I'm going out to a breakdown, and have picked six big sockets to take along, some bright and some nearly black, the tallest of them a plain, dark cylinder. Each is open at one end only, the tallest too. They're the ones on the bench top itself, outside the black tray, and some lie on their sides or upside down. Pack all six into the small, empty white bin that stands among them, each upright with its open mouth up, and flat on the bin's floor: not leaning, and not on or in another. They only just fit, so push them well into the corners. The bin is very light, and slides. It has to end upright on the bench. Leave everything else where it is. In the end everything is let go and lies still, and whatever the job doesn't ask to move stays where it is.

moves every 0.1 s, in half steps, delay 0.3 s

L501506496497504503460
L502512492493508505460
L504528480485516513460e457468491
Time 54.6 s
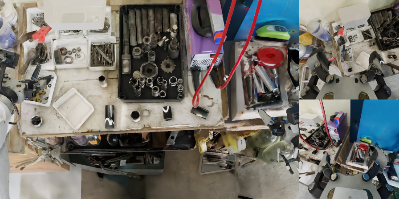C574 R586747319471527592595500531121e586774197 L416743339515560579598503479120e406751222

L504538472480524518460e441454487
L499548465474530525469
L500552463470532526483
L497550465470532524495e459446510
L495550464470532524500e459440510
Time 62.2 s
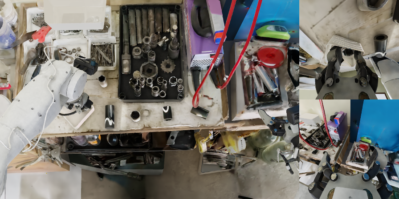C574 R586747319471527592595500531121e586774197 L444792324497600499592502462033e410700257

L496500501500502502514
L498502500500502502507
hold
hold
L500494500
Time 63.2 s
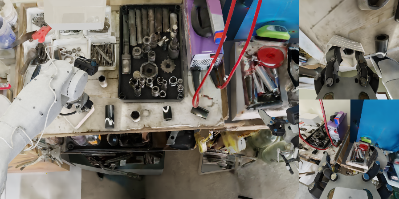C574 R586747319471527592595500531121e586774197 L444791323496600498592503461040e411698257

L555460491500490500504e517468508
L581470487502484500500e530472515
L600482481502482500500
L609488478500480500500
L617488478500480500500
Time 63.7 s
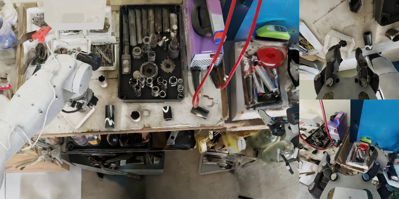C574 R586747319471527592595500531121e586774197 L452780322497600497595502468042e413693258

L617490478500480500500
L598498480500484498500
L579504484500488498500
L545506491500492500500
L524508495
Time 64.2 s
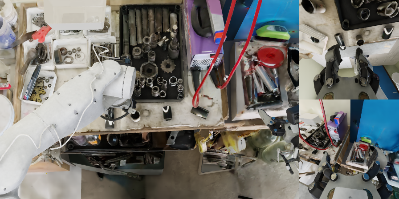C574 R586747319471527592595500531121e586774197 L479777317497600497599502487043e425691263

L506506501
L502504500e506490501
L502500500e504488499
L497498503
hold
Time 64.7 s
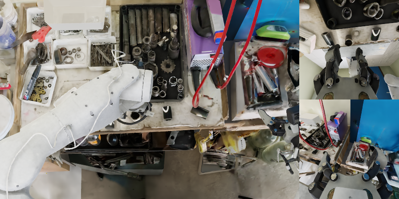C574 R586747319471527592595500531121e586774197 L488778315498600497600502492043e430693265

hold
hold
hold
R490510500494500499460 L500508500
R478520497488500499460 L500514500
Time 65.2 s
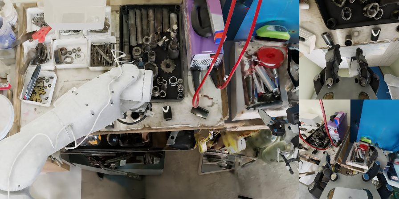C574 R586747319471527592595500531121e586774198 L487778315498600497600502492043e431692265

R450538495472500498460 L500532498
R428556495460500497460 L500546498
R407562494456498497463 L498548498
R403570493451498498477e529488553 L498542498
R399566495449498497491e539480574 L498528498
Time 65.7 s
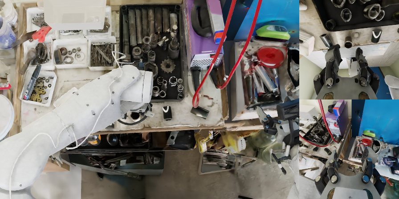C574 R580755318473542586596504528071e587773200 L488782315498600498600502492043e431693265

R403566495448496493500 L498516498
R396552500448494495500 L500508500500498500473
R408550501447494491500e618370644 L500506500500498500473e506490501
R414538508452498486500 L500504500500500500483e506488501
R409526515458502487500 L496502499502502502488
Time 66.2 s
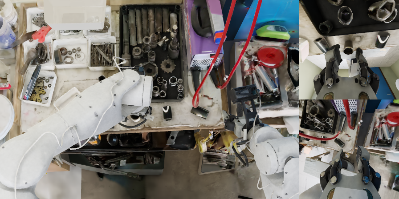C574 R554773315472577558596517524042e596766218 L487789315498600497600502492039e432697265

R399512521463506484500 L496502499500500502488
R393502524465510480500e412380634 L496502499500500502488
R406498527476510480500 L498496500
R423500526481510484500 L500488500
R450508514488506491500 L484470499500500492490
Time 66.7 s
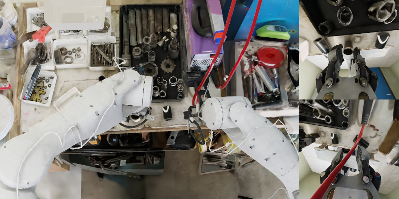C574 R528783314480596519597518513042e602739253 L488789315498600497600502493029e432696265

R477506511495502493500 L469452500500502482490
R495506505e492474510 L436444501501504467490
Re503472507 L418444499501506459490
R505498505 L403452512502516470490
R505500503 L408458519504526480490
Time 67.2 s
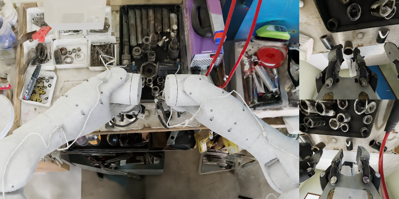C574 R514784318490599507599510506042e585725267 L483784314507600496599493491029e424694263

L409466532509536498490
Re507478504 L405474541512542511490
Re507472506 L406480527511536523490
R505498505 L399486511510530529490
L413496496506522528490
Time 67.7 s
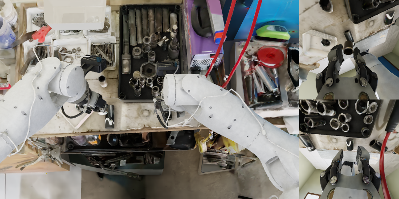C574 R513784318490599507599510506041e585722268 L460774318522597495591478466029e406691253

L425504488503512525490
Re505472505 L457506489501508515490
Re505468505 L480506496501504506490
R507498504
Le504488501
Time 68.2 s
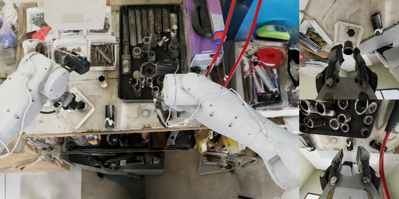C574 R513784318489599506599510506041e585718268 L437774319497600498584501446029e404687251

L504496501e504488501
L502494500
L503496503
L503496503
L502496500
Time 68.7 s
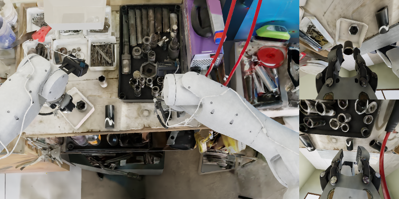C574 R514784318490599507599509506041e585716269 L436775319496600498584502445029e404686251

hold
hold
hold
hold
R500506502 L500506500
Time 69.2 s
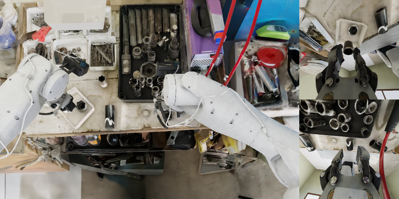C574 R514784318491599507599509506041e585715269 L436774319496600499584502445029e404686251

R498514502 L500512498
R496532501 L498528498
R494546501 L498540498
R496546501 L499548496
R496542501e492512500 L498550498
R496528501e494502501 L502542500
R500516500 L506534501
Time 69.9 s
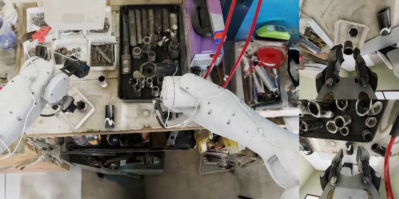C574 R513790319490599508599509506041e584718269 L436780319497600499584502445029e404688251

R498504502500500502472 L509524504
R498502502500500502472 L509518504
R500502500500500500482 L507512504
R500502500500500500488 L504508501e509494506
R500502500500500500488 L502504500e505492503
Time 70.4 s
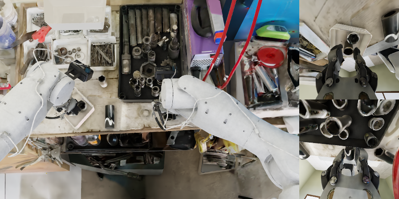C574 R513795319490599507599509506029e583719269 L438788319497600499584502445029e406691253

R500502500500500500488
R500494500 L500504500500500500514
R500488500 L500504500500500500507
R494474499505502507490
R486462497507502516490
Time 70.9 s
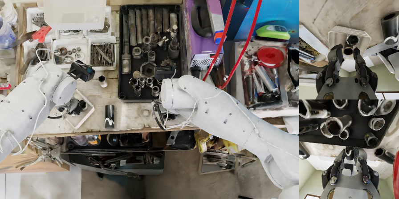C574 R513795319490599507599510506026e584720269 L438789320497600499584502446030e407691254

R475462493512502529490e553516481 L500496500
R466468489516502540490e564540467 L500488500
R465474482517502547490 L502468498500498498500
R460478479518504549490 L506452499
R460478479516506548490 L526440495510490490500
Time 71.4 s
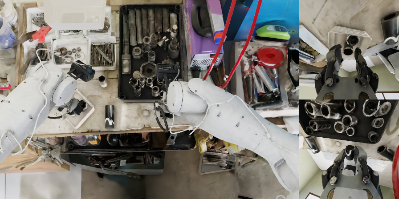C574 R509788319476596515597524506026e590722266 L438789320497600499584502445036e407690254

R460478477514504550490 L546434487516484483500
R463478482507510551490 L567432474520478474505
R467478483500514549490 L584432469523474468505
R466476485492516547490 L590432464524474466500
R466476487488518548490 L592432464526472465500
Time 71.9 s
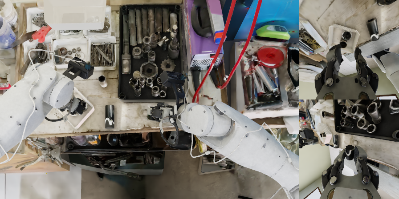C574 R498781316439573531578562508026e603739252 L445776318505600506589498454037e401686248

R465474490484520548490 L592432464526472465500
R468474489482520545490 L590434460526474467500
R473474492475518540490 L579450466520478474500e478536479
R477476491468518534490 L568464472515482477500e489536494
R484476499463518531490e456542466 L544482485510490484500
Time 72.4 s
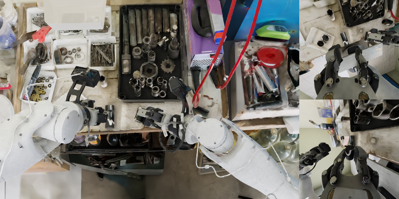C574 R489774314419545538545589491026e602754239 L468759311530589534595477477040e390686236

R484476497459516530490e451540469 L520496492503496495500
R488474499457518528490 L506500499
R488474499457516528490 L504500499
R486470499459516530490
R487474501457518528490
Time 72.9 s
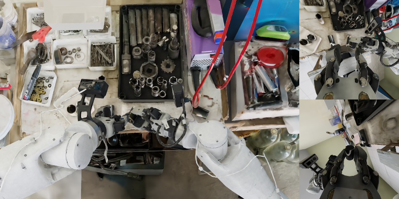C574 R484769313415534540515589456026e593764230 L479752307537581546593466486040e387691234

R490474500462516526490e459516481
R490474500466514525490e472510488
R494484501476510515490 Le502486498
R494486499485506511490 Le502484498
R498488500494502507490e509496506
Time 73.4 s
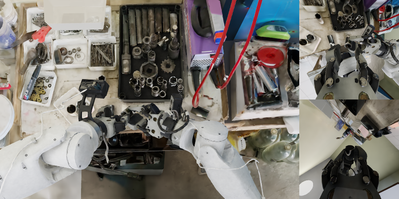C574 R481764313413529541487566426026e581770224 L480752307537581546593466486040e388691234

R498492500e518494510
hold
R498496500
R500494502
R500494502
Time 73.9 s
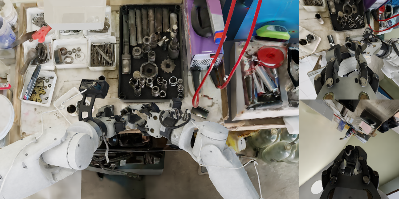C574 R481762313413528541481557420026e580771224 L480752307537581546593466486040e388690234

R498496500
hold
hold
L502504502
L505508505
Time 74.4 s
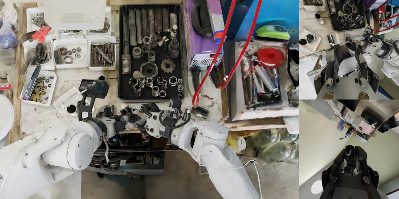C574 R481762313413527541481558421026e580771224 L480752307537581546593466486040e388690235

Re524490513 L508518510
Re531488519 L509526514
R504504501 L509528514
L509526514
L506518510
Re525488516 L503512507
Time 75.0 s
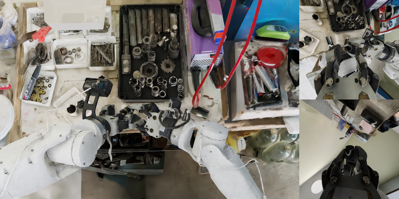C574 R480761313413527541481558421026e583769226 L482755309537580546593466486040e390690237

Re529486518 L499506504500500500472
L500506502500500500472e504488501
L500504502500500500482e502488500
L500500500500500500487
R498498498498500500515 L500500498500500500487
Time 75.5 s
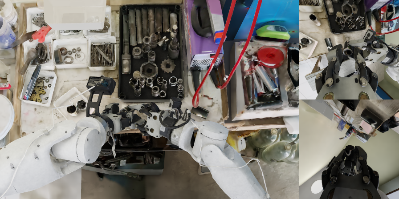C574 R481762313413527541481558421026e586768227 L483759311537580546593466486029e391691239

R498498498498500500515 L500500500500500500487
R500498500500500500511
R503502503e513494507
R508502500e518492504 L497496497
R513500497 L493490494
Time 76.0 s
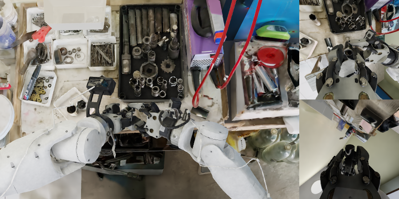C574 R480761312413527541481557420038e587768228 L483759311537581546593466486027e391690239

R525494489 L476488497497508505490
R538494486498502500500 L463488502496514511490
R556504487489508494500 L440500524491522521490
R566510490482510488500 L427514535488532528490
R577520496475514482500e544482495 L416522547485534532490
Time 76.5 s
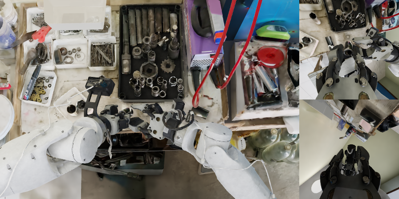C574 R484760311413528541481557420039e591767227 L481758310537582543593468482027e391688239

R585530504470520479500e546478504 L416526549485534532490
R588534509467520474500 L413526551485534532490
R586532508467520474500 L414526549485536532490
R588526511467520474500 L416528547485536532490
R588526511465520474500 L417532545485536532490e555520551
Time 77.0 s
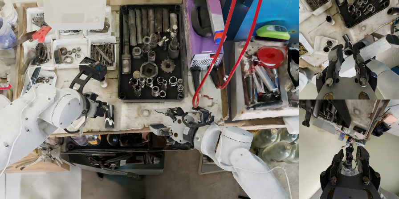C574 R502767309424549542478541412039e599764225 L462763317525595521588487455027e396683243

R588524517467522472500 L426532539486530528490e551526546
R588522521467520472500 L441530534487524524490
R585522524467518472500e531438556 L462522523493516515490
R584520528467520470500e530432560 L479516512496508507490
R574520528473516474500 L491508504
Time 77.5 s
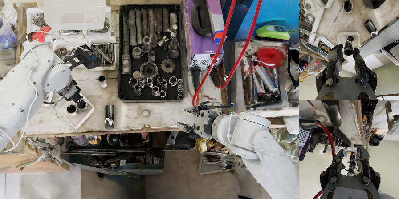C574 R525776311446578533469518407039e605757232 L442771327502600503570500429027e408684254

R553518522479512481500 L498504502
R532516513488508487500e521450525 Le508486502
R519510508493504492500e519462516 Le510484502
R510506502 L496498501
R506502501 L498496502
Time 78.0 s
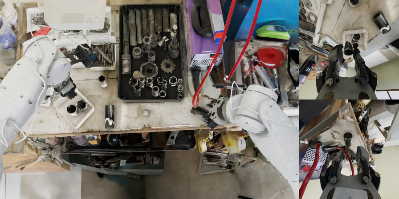C574 R541782316467593518458503409039e609745243 L439774329497600500566501425027e413686257

hold
hold
hold
hold
hold
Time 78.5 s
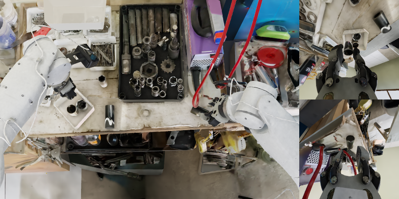C574 R543783317469594517458502409039e611740245 L438773329497600500566502425027e414685257

hold
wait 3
L500504500500496500490
L500508500
L500522498500494500490
L500536498500494502490
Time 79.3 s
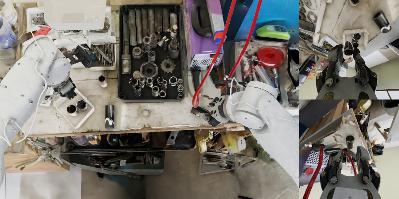C574 R543783316469594516457502410039e611740245 L438773329497600500566502425027e414685257

L498544498
L498546498
L497544497
L497542495
L499534496
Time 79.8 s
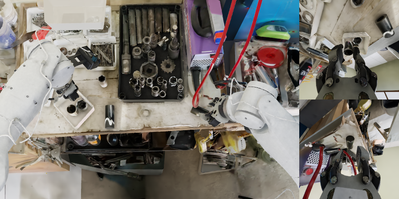C574 R543783316469594516457502410039e611740245 L439780329497600500569502427027e415687258

L501526496
L500516498
L499512496
L499510494
L497510493
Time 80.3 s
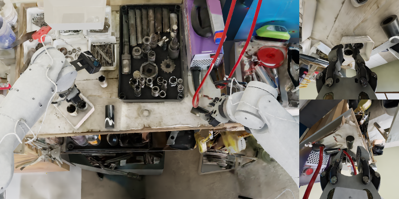C574 R543783316469594516457502410039e611740245 L439787329496600500569503427027e416691259

L497508495498500500514
L497508497500500500506
L497508497
L497506495
L497500495
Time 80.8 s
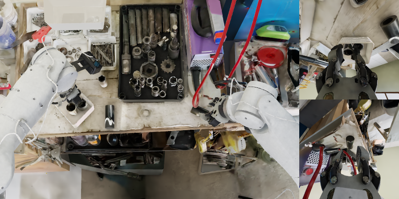C574 R543783316469594516457502410039e611740245 L440788329497600500569502427031e416691259

L497492497
L500476502500498500500
L503460505500496500500
L517454514505486497500
L528456522507476495500
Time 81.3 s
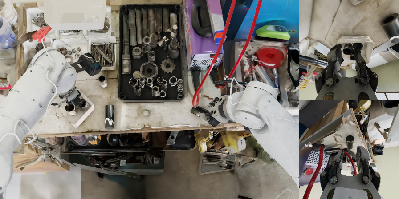C574 R543783316469594516457502410039e611740245 L439788328496600499569502428033e415691259

L541464529509466496505
L550470535511460496505
L556474535511458494500
L556474537511456494500
L558476537513456495500
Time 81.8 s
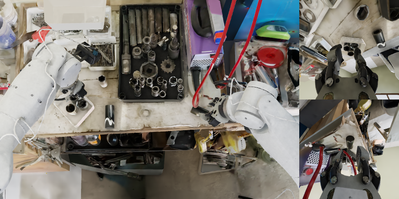C574 R543783316469594516457502410039e611740245 L446779333498600504585504448036e418688260

L558478537513456495500
L547486529510466494500
L538492524507474495500
L521498515505484497500
L514502509503494497500
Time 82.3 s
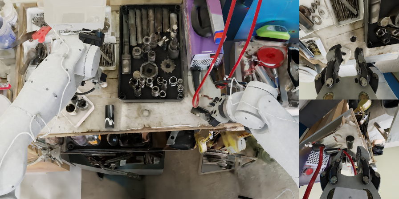C574 R543783316469594516457502410039e611740245 L457774341499599512598504482037e424688262

L505500505
L503498503
L503496503
L503496503
L503496503
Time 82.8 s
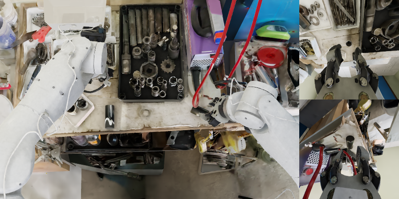C574 R543783316469594516457502410039e611740245 L460775343499599514600502493037e426689263

L503496503
L502496502
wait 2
L502504502
L502512502
L502530502
L502546502
L500548502
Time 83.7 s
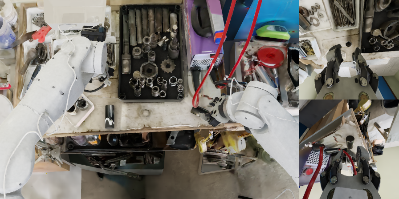C574 R543783316469594516457502410039e611740245 L461775344500599515600501493037e427690263

L498544502
L498528502
L498516500
L498508500500500502473
L498506500500500502473
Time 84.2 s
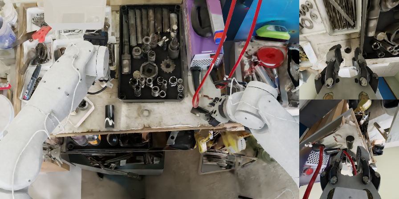C574 R543783316469594516457502410039e611740245 L461784345500599515600501493037e429695264

L498504500500500502483
L498504500500500502488
L498504498500500502488
L497504497500500502488
L497498497
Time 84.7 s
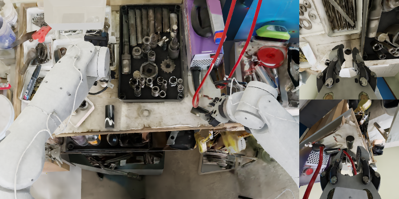C574 R543783316469594516457502410039e611740245 L461785345500599515600501493023e430696265

L497490497
L490470488500506500490
L486450481500510498490
L470440457500522500490
L461438436502530500490
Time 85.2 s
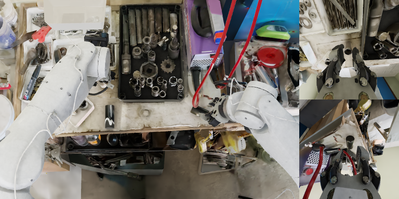C574 R543783316469594516457502410039e611740245 L461784344499599515600502492023e428694264

L452448420502536500490e395464438
L450456411500540498490e396478431
L462474420499534496490
L464484437502528498490
L478496460502518500490
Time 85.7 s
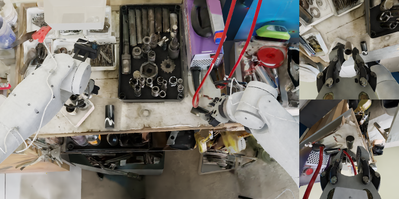C574 R543783316469594516457502410039e611740245 L451772329502599514595503468023e410684255

L490500481500508500490
L499498496
hold
L502496502
L502496502
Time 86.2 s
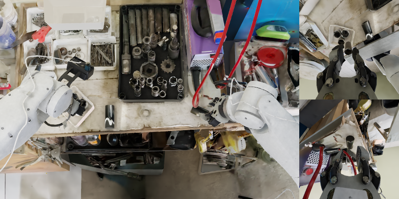C574 R543783316469594516457502410039e611740245 L445771317505599513588502452023e398683245

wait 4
R498508502 L502504500
R496516501 L502510500
R489534504e505490503 L502528500
R485548505e505486507 L502542498
R490546506 L499550496
R490540506 L498550498
